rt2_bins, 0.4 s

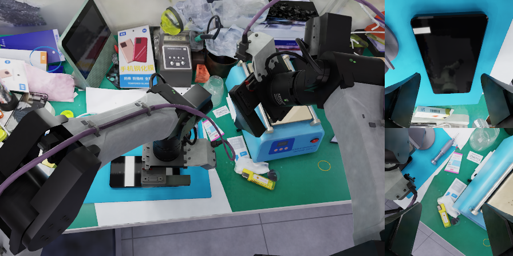R 320 -215 208, 45 40 -80, 71 -70 5, 86. L 267 -15 36, -3 -3 -100, -100 5 3, 87. Camera -5 3 725, 47 -16 -87, -7 -99 14

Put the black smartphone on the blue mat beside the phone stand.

0 128 128 128 128 128 128 0 128 128 127 128 128 128 0
